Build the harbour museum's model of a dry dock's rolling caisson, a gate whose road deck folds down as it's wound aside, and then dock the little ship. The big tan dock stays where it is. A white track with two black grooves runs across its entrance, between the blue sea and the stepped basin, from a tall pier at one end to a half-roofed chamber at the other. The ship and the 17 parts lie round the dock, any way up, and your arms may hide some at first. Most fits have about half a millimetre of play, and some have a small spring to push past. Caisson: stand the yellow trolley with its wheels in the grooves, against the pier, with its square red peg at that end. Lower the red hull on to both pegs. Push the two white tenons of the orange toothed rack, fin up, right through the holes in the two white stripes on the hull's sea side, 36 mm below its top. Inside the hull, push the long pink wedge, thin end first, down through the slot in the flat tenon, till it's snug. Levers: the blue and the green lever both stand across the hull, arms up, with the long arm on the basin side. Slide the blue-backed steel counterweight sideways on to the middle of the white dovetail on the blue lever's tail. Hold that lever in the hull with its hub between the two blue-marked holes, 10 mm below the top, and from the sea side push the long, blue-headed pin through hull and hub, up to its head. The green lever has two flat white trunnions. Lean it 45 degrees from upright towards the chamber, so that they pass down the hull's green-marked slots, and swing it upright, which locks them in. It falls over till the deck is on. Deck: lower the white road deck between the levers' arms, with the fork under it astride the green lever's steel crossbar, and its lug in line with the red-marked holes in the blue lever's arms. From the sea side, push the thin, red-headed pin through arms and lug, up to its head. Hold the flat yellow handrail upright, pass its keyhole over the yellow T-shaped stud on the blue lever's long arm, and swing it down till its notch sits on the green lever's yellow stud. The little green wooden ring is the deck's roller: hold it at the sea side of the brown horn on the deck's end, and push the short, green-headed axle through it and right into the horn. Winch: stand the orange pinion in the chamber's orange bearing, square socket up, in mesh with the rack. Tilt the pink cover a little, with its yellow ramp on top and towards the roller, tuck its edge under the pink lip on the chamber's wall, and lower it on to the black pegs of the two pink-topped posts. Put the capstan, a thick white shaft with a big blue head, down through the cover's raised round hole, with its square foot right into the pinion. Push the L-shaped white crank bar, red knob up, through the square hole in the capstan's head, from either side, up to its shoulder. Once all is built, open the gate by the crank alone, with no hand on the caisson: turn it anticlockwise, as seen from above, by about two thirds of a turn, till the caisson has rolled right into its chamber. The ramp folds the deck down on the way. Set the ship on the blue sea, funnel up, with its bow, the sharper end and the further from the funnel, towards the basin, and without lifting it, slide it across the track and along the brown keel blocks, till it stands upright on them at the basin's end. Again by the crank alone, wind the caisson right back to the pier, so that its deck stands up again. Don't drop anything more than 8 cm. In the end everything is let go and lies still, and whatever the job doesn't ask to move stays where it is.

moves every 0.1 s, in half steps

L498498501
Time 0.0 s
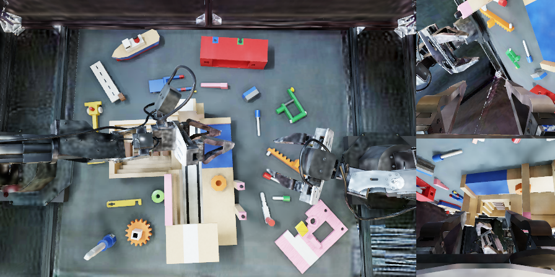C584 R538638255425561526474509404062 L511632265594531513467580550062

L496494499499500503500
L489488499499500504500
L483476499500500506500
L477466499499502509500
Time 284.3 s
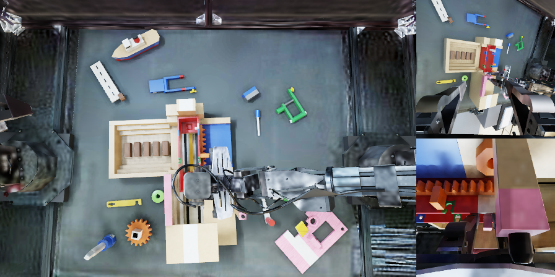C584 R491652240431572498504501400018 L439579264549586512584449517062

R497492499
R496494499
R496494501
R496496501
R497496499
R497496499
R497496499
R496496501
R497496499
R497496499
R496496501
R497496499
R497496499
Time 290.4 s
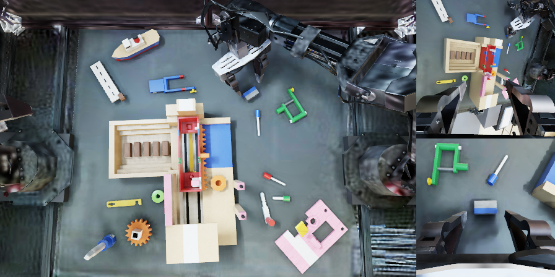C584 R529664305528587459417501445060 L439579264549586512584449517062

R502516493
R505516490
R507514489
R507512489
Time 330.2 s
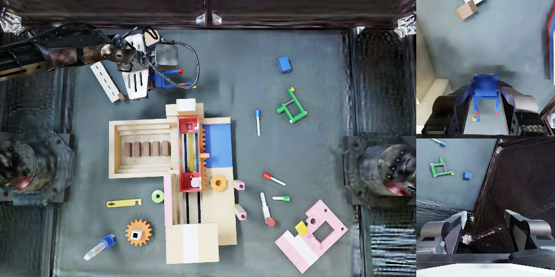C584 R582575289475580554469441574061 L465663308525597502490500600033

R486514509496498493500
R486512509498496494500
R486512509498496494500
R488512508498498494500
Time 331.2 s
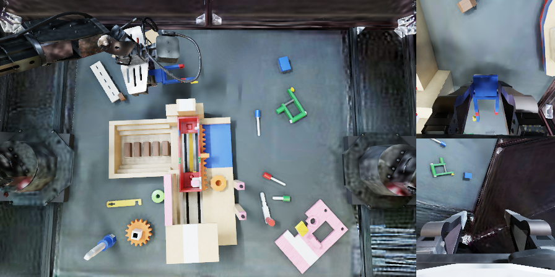C584 R582575289474580554468440574061 L466655309525597502490501599033

R488514508496498493500 L513408506
R488512508496498495500 L510406505
R486514509496498495500 L505404503
R486514509498498494500 L501404502
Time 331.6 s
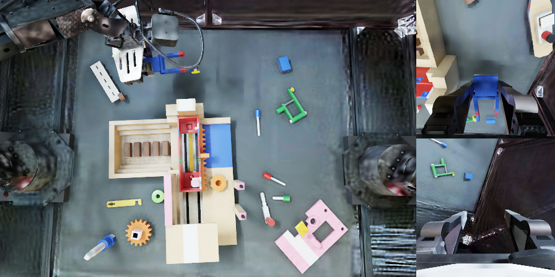C584 R582575289474581553469441574061 L468638309526597501491501600033

R487512511497498492500 L494404496500498500490
R489512510498498494500 L490406491498496501490
R488512508498498494500 L485420480489494499490
R486512509498498494500 L479436469481490500490
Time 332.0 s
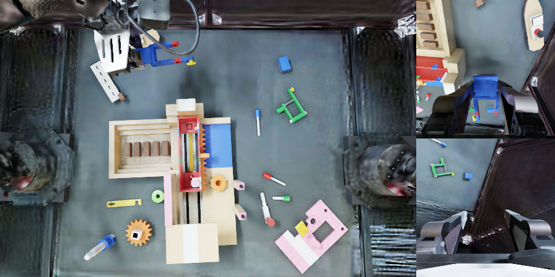C584 R582575289474580554469441574061 L466624306526597498488505599033

R486514509497498492500 L482468464473488501490
R488512508498498494500 L484492465470486499490
R488512508498498494500 L489512466470486499490
R486512509498498494500 L489522466468486500490
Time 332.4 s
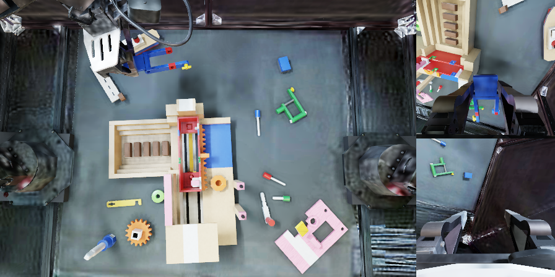C584 R582575289475580554469441574061 L464621301527595487482519597033

R486514509496498493500 L487526462467484503490
R486512509496498495500 L488528464467484503490
R488512508498498494500 L490528463466484501490
R488512508498498494500 L492526465466484501490
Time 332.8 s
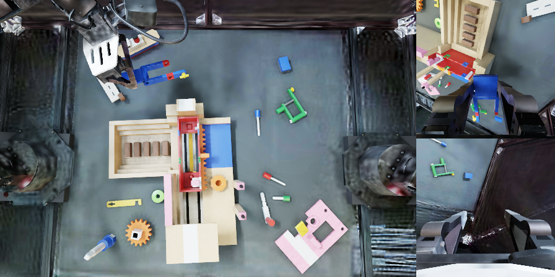C584 R582575289475581554469441574061 L462624294530591471473537589033

R486512509498498494500 L492524465465484501490
R488512508498498494500 L492524465465486503490
R488512508498498494500 L493522466465486503490
R488512508498498494500 L495520466465484501490
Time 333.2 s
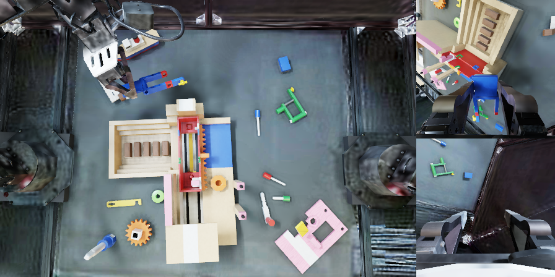C584 R582575289475580554469441574061 L461626289533585458466552578033

R488512508498498494500 L496516468465484501490
R486514509498498494500 L496516470466484501490
R486512509498498494500 L497512478475490502490
R485512507496498495500 L497510480477490501490
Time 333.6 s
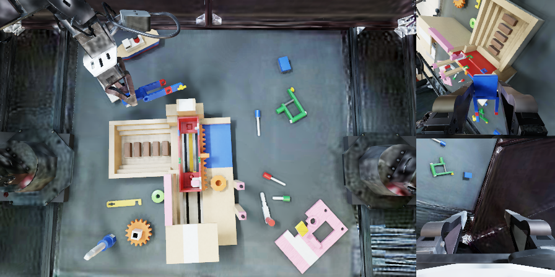C584 R582575289475580554469440574061 L461627284537578449460563567033

R487514506496496495500 L497510480475490502490
R487514506496498495500 L496510480475490502490
R486512509498498494500 L498510482475490500490
R488512508498498494500 L497508480473488501490
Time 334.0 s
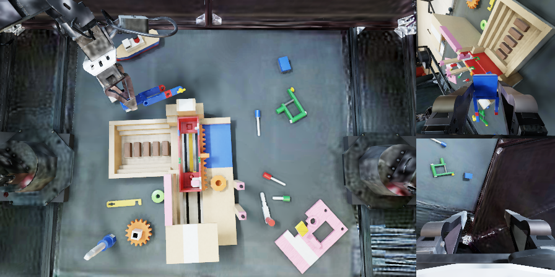C584 R582575289474580554469441574061 L461627282540572444457569558033

R488512508498498494500 L499506484475488500490
R488512508498498494500 L498508488484494501490
R488512508498498494500 L497508492490498501490
R488512508498498494500 L496508495492498501490
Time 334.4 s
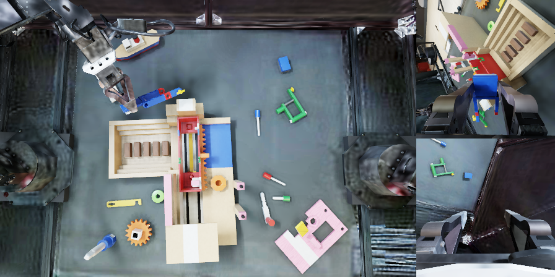C584 R582575289474580554469441574061 L461627280543568440455573551033

R488512508498498494500 L497510497492500503490
R488512508498498494500 L497508497492500503490
R486512509498498494500 L497508497494500502490
R490512508498498494500 L497508499
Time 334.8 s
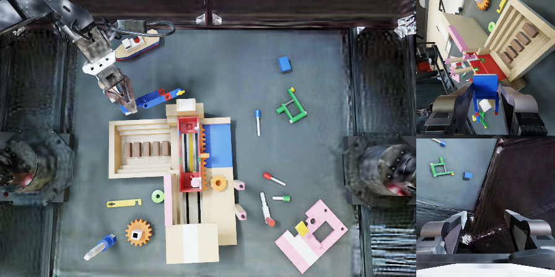C584 R582576289475580554468441574061 L461627280543567439455574550033

R489512506498498494500 L497508499
R489510506 L497508499
R489510506496498495500 L497508499
R489512506496498495500 L497506499
R491512505 L499504498
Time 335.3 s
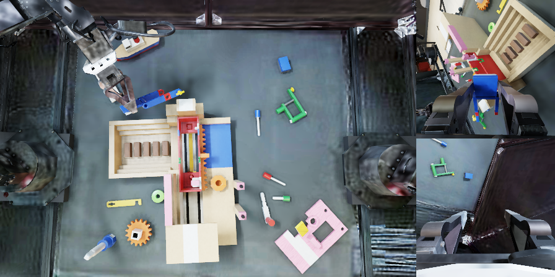C584 R581576289475581553468441574061 L461628280542567439454574549033

R492508507
R492508507
R492508507
R492508507
R492508507
R492510507
R494508506
R494508506
R492508507
R492508507
R492508507 L500498494489494499490
R492508507 L502496487478488499490
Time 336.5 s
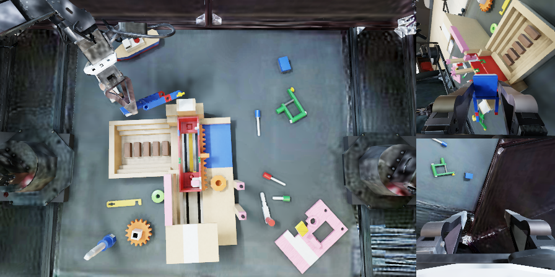C584 R581576289475581553468441574061 L461628279543565437454575547033

R492508507 L501494485472484499490
R494508506 L502490487472482499490
R494506506 L503490489470482499490
R495504504 L505488490470482499490
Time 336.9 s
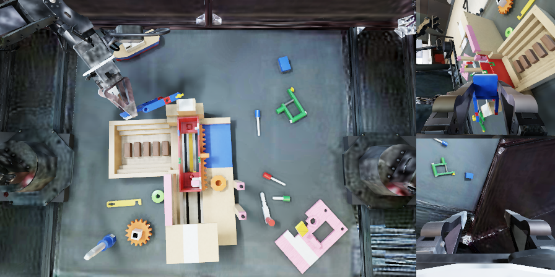C584 R581576289475581553467442574061 L462627276550552431451583527033

R495504504 L503488491470482499490
R495504504 L504486492470482499490
R495506504 L503484495470480499490
R495506504 L505484496470480498490
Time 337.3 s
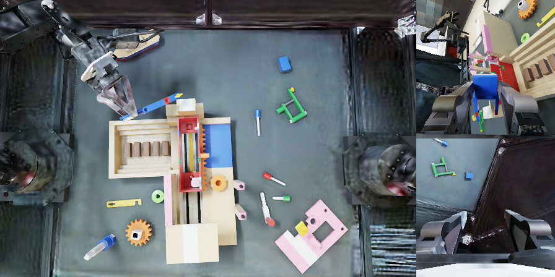C584 R581576289475581553467442574061 L462625275557541429450586510033

R495504504 L504484499470480498490
R497504503 L504482501470482498490
R495504504 L504484505470482498490
R495504504 L502482506472482497490
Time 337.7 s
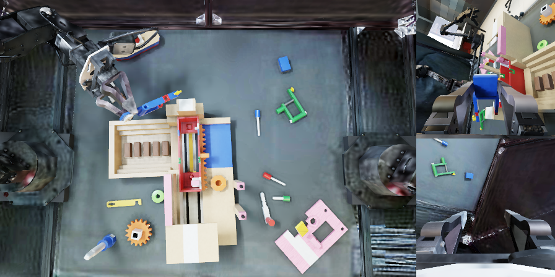C584 R581576289475581553467442574061 L463622274566527430453587490033

R495504504 L503482508472480497490
R495504504 L503482508470480498490
R495506504 L502482512470480498490
R497504503 L500482513470482498490
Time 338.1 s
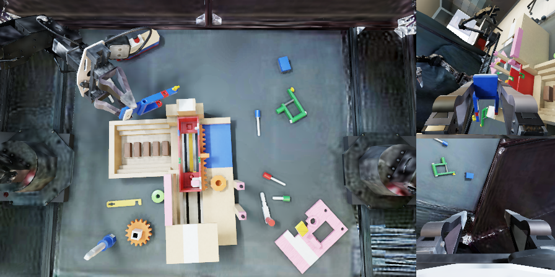C584 R581577289476582553467442574061 L464619276575513435457584468033

R497502503 L499482515471482495490
R496502501 L499482515471482495490
R497504503 L498484520471480495490
R497502503 L496488520469480496490
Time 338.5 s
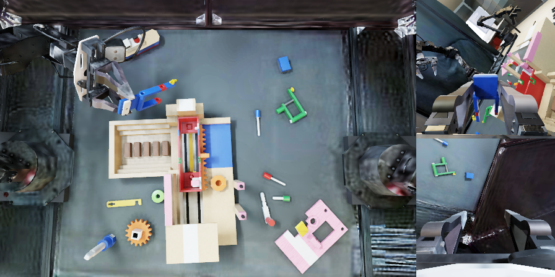C584 R581577289476582552467442574061 L464616279582500443465579450033

R497502503 L497494522471480495490
R497502503 L495498523471482495490
R497502503 L494510521475484496490
R497504503 L493518517480488496490
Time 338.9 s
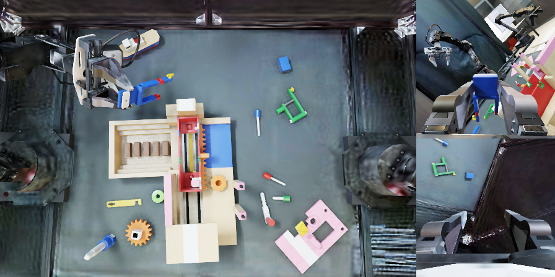C584 R581577289476582552467442574061 L463617282587490452473572436033

R497502503 L496514512487492498490
L497514505493496498490
L498516501
L497518499
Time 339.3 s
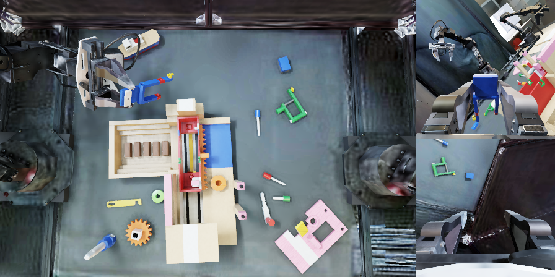C584 R581577289476582552467442574061 L463619284588487455476570433033

L497516497
L495512497
L497512497
L495514497
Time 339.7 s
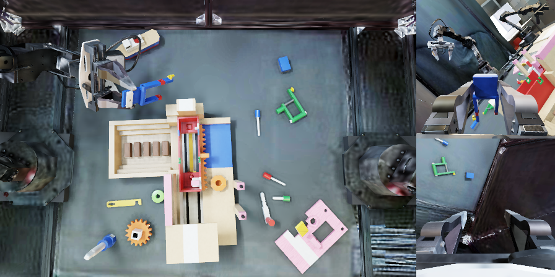C584 R580577290476582552466443575061 L463622284589487455476570432033

L495510497
L495504497
L496500495
L497500497
L496500495
L496500495
L496500495
L497500497
L497500497
L497500497
L497500497
L497500497
L497500497
L497500497
L497500497
L497500497
L497500497
L497500497
L497500497
L497500497
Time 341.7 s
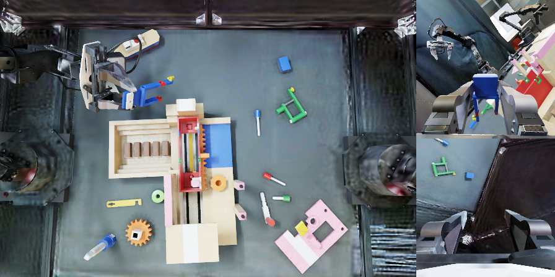C584 R580577290476582552466443575061 L463623283588487455476569432033

hold
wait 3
R490500508505496496500
R480502517508490491500
R463504527513482483500
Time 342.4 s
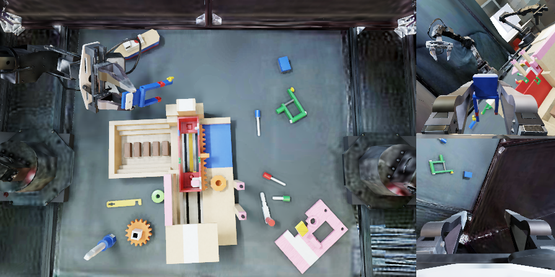C584 R578577292477581554462442572061 L463623283588487455476569432033

R452506533516478478500
R442506534519472475500
R441502537521472476500
R440500535521472476500
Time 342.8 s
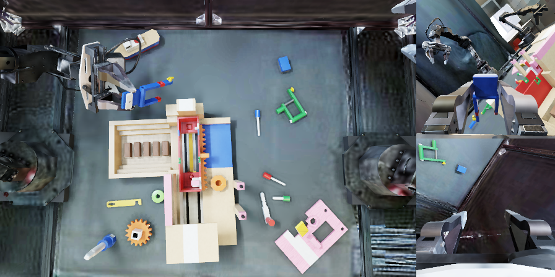C584 R569580298481579558441443558061 L463623283588487455476569432033

R439498531522472478500
R436498528522472478500
R437498525522470478500
R436498522522470478500
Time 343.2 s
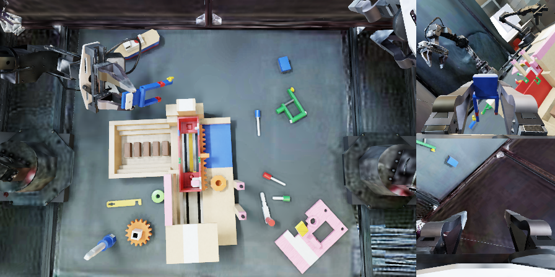C584 R558583303483575564423449539061 L463623283588487455476569432033

R435496520522470478500
R434498518522472478500
R433498514522472478500
R434498510523470480500
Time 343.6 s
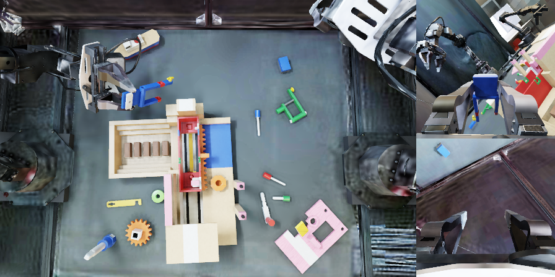C584 R548586306483571568411459521061 L463623283588487455476569432033

R433498508521470480500
R434500505521470480500
R434500503523470480500
R432500500523470480500
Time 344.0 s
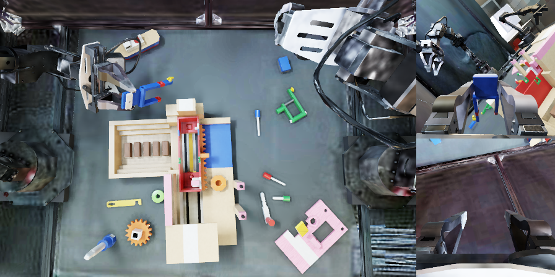C584 R536590307481566572404473499061 L463623283588487455476569432033

R432500498521470480500
R432500493521470482500
R432500491521470482500
R433500489521468482500
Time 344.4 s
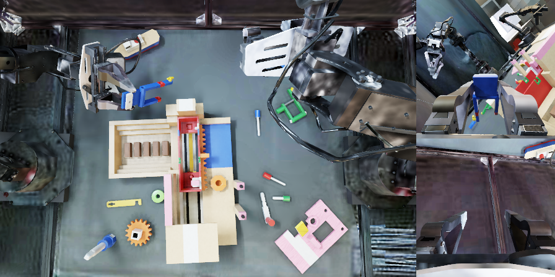C584 R523596306476561576403492476061 L463623283588487455476569432033

R432502487521470482500
R434502484521470482500
R432502481521470482500
R433502476520468485500
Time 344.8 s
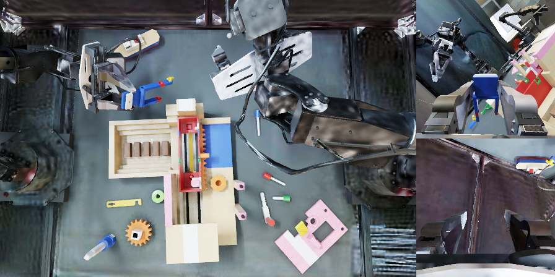C584 R512601304471557577410511458061 L463623283588487455476569432033

R434504474520468485500
R435504471522470484500
R435506471522470484500
R436506467520468485500
